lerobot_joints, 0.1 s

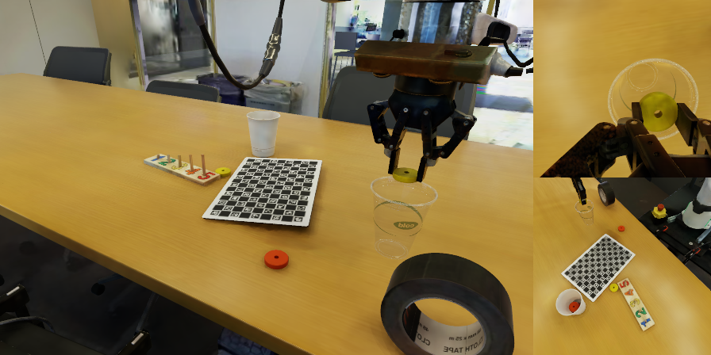R joints -25 19 -14 -108 6 128 -27, 495 -384 146, 0 0 -100, 25 97 0, 37. Camera -9 -370 352, 83 35 -43, 39 -92 1
{"j1.pos": -25.2, "j2.pos": 19.3, "j3.pos": -13.8, "j4.pos": -108.1, "j5.pos": 5.7, "j6.pos": 127.8, "j7.pos": -27.4, "grip.pos": 42}

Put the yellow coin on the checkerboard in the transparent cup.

{"j1.pos": -25.3, "j2.pos": 20.9, "j3.pos": -13.6, "j4.pos": -108.8, "j5.pos": 6.3, "j6.pos": 130.2, "j7.pos": -27.7, "grip.pos": 0}
